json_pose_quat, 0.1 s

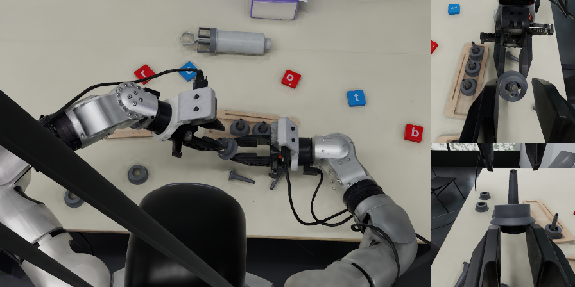R 288 -36 107, -1 100 -7, 100 2 2, 21. L 286 -11 160, 3 -80 -60, -100 -4 1, 29. Camera -77 -31 955, 40 3 -91, 7 -100 0
{"right": {"position": [0.288, -0.036, 0.107], "rotation": [0.480, -0.509, -0.526, -0.483], "gripper": 0.021}, "left": {"position": [0.286, -0.011, 0.160], "rotation": [0.311, 0.648, -0.617, 0.319], "gripper": 0.029}}

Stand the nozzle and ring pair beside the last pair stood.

{"right": {"gripper": 0.010}, "left": {"position": [0.287, -0.011, 0.151], "rotation": [0.305, 0.649, -0.619, 0.319], "gripper": 0.028}}
